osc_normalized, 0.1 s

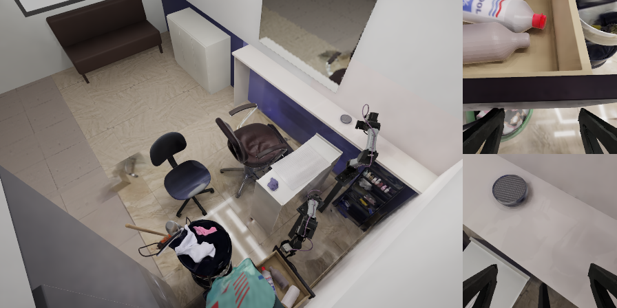R 158 -459 592, 37 -53 -76, -82 -57 -1, 89. L -122 595 107, 5 73 -69, 100 -8 -2, 71. Camera -263 1209 2139, 45 -35 -82, -61 -79 0

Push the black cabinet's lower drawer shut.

[0.000, 0.000, 0.000, 0.000, 0.000, 0.000, -1.00, 0.002, 0.070, -0.003, 0.029, -0.004, 0.001, -0.56]
